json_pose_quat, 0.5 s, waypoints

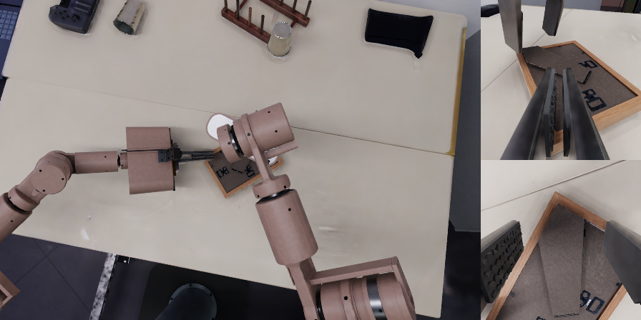R 613 -122 70, 29 -8 -95, -29 -96 -1, 62. L 543 -25 71, 30 -91 -30, -95 -31 0, 4. Camera 410 -137 895, 17 4 -99, 20 -98 -1
{"right": {"position": [0.613, -0.122, 0.070], "rotation": [0.020, 0.977, -0.147, 0.152], "gripper": 0.062}, "left": {"position": [0.543, -0.025, 0.071], "rotation": [0.347, 0.655, -0.471, 0.478], "gripper": 0.004}}

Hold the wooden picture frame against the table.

{"right": {"position": [0.613, -0.121, 0.066], "rotation": [0.021, 0.979, -0.140, 0.148]}, "left": {"position": [0.541, -0.024, 0.065], "rotation": [0.347, 0.658, -0.473, 0.472]}}
